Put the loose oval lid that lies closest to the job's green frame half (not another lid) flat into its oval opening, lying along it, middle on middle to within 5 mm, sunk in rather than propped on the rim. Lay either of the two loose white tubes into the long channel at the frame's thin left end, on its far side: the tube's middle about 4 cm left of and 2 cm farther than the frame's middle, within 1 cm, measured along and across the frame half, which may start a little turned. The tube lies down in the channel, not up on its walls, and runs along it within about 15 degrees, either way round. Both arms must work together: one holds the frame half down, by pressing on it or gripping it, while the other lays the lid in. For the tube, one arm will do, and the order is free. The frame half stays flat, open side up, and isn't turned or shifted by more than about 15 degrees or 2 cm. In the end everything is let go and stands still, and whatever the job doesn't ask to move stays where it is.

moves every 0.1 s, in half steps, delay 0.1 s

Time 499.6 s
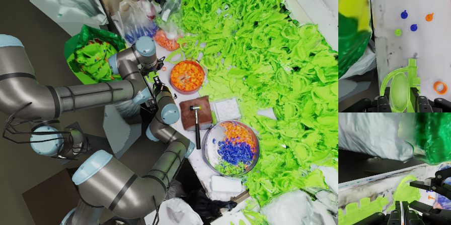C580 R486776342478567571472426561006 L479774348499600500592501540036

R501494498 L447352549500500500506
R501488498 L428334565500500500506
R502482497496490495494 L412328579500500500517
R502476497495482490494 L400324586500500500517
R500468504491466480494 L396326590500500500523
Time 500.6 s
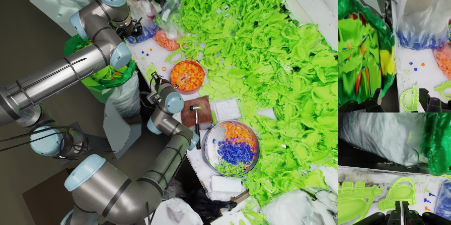C580 R485772344472576559447436556006 L456728369500600500592500540067

R479496555474404448494 L445414546500500500516
R480502554473400445494 L457434534500500500513
R482506548472398444494 L472458522500500500505
R482508543472396444494 L483474513
R484510537470398446494 L490486508
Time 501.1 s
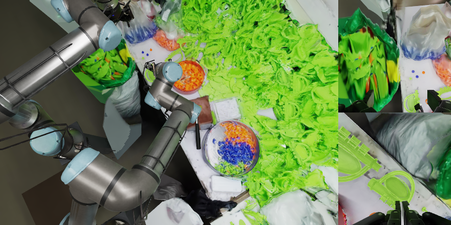C580 R482771353472590533411463527006 L449715376500600500592500540086

R485512531472402447494 L495494504
R487512525474408451494 L496498502
R490512520475414453494
R493510515478424460494
R495508511480434464494
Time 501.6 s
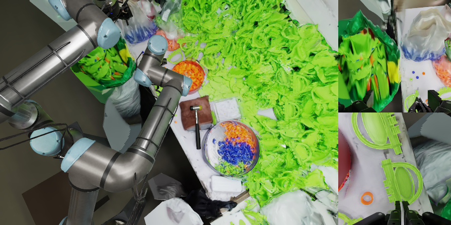C580 R480773357487599509402489482006 L448714376500600500592500540087

R497506508486452474494
R500504504490470482494
R501502503495482490494
R502500501498492496494
hold
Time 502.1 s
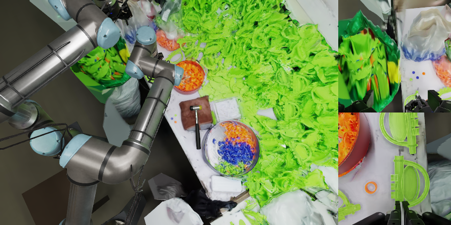C580 R480774358499600500408499460006 L448714376500600500592500540087

hold
hold
hold
R500508500
R502516501
R502518501
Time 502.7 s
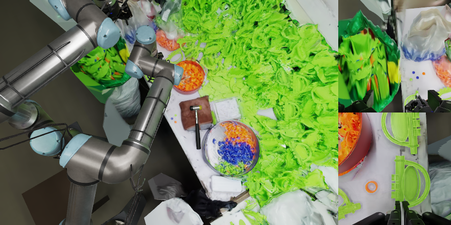C580 R480774358500600500409500459006 L448714376500600500592500540087

R502518501
R500518500
R501516498
R501512498
R501508498
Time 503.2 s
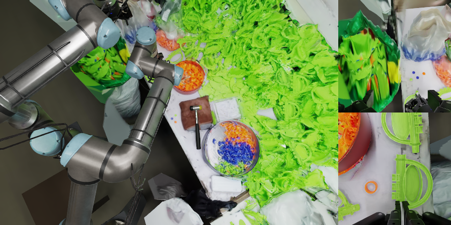C580 R480776359500600500409500459006 L448714376500600500592500540087

R501506498
R501504498
R501504498500502500514
R499504497500502500512
R498502499500502500512
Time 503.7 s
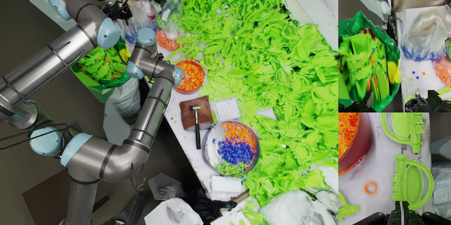C580 R480777359500600500409500459006 L448714376500600500592500540087

R500500500500500500512
hold
hold
hold
hold
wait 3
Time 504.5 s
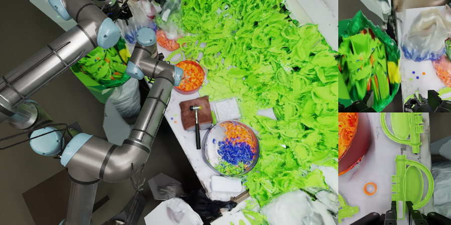C580 R480777359500600500409500459018 L448714376500600500592500540087

hold
R500482500
R498466499
R499438490500500500517
R500414481500500500517
R501408472500500500540
R501410468500500500540
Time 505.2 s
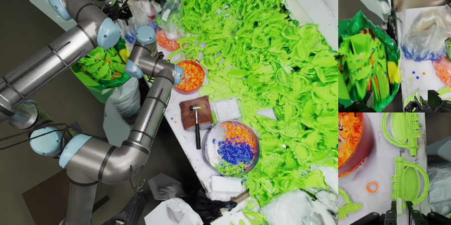C580 R480771358500600500409500459025 L448714376500600500592500540087

R501428468500502500540
R501444472500502500540
R501464479500500500537
R501478487500500500529
R501488491500500500515
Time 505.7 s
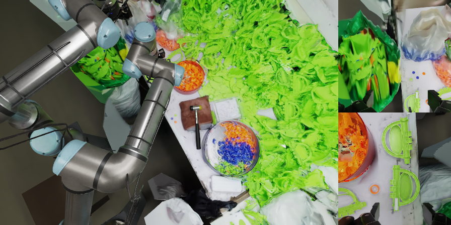C580 R480761354500600500409500459073 L448714376500600500592500540087

R499494494500500500512
R499496497
hold
hold
hold
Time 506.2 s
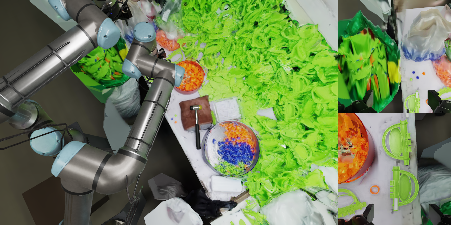C580 R480760353500600500409500459087 L448714376500600500592500540087

hold
hold
hold
hold
hold
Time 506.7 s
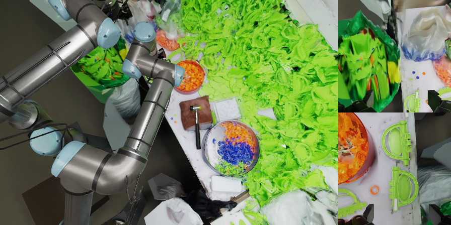C580 R480760353500600500409500459087 L448714376500600500592500540087

hold
hold
hold
hold
hold
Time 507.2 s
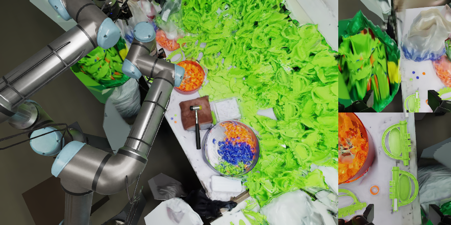C580 R480760353500600500409500460087 L448714376500600500592500540087

done
